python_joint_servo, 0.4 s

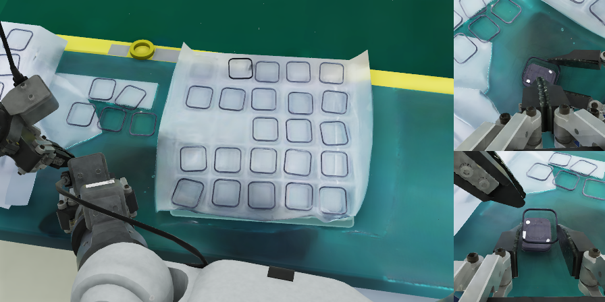R joints 0 88 -48 72 86 -15 65, 700 146 16, 85 7 -53, 9 -100 0, 36. L joints -34 -57 79 -49 -60 25 57, 708 168 49, 24 -49 -84, -89 -45 0, 0. Camera 105 85 797, 61 -12 -78, -20 -98 0
right.servo_j([-0.007, 1.544, -0.832, 1.251, 1.499, -0.253, 1.132])
right.gripper.move(0.036)
left.servo_j([-0.591, -0.989, 1.379, -0.860, -1.053, 0.443, 0.989])
left.gripper.move(0.000)

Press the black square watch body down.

right.servo_j([-0.011, 1.559, -0.833, 1.242, 1.497, -0.248, 1.146])
right.gripper.move(0.025)
left.servo_j([-0.587, -0.997, 1.381, -0.845, -1.051, 0.435, 0.999])
